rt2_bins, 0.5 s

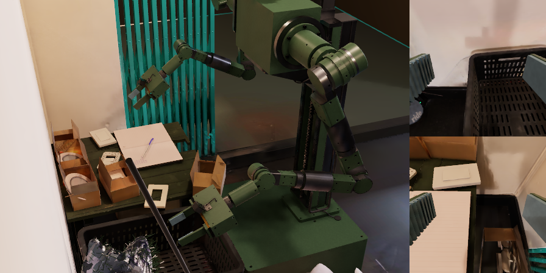R 479 -403 127, 78 -1 -62, -1 -100 1, 86. L 550 403 124, 93 1 -37, 0 -100 -3, 86. Base. Camera 880 1509 1128, -30 -80 -52, -94 35 0

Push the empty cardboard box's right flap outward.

0 128 128 128 128 128 128 0 94 78 131 135 164 110 0 128 128 128
